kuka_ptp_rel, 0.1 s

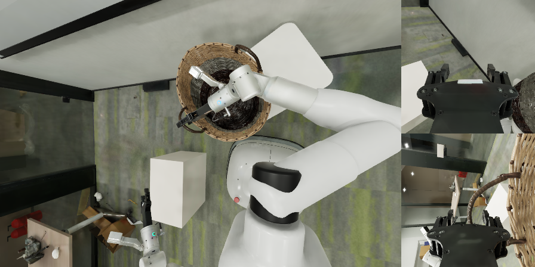R joints -54 25 52 -124 134 50 -8, 304 -362 490, 85 44 -27, -19 -22 -96, 54. L joints -21 14 24 -103 -46 54 3, 513 -20 455, 59 -65 -48, -56 -76 35, 62. Camera 23 -349 1035, 37 4 -93, -93 -5 -37

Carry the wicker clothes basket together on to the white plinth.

R: PTP_REL {A1 -1.44, A2 -1.83, A3 2.47, A4 -0.59, A5 -0.27, A6 1.28, A7 0.70}
R: GRIP(55.2)
L: PTP_REL {A1 -0.37, A2 -0.61, A3 0.75, A4 -0.26, A5 -2.77, A6 0.43, A7 2.64}
L: GRIP(60.5)
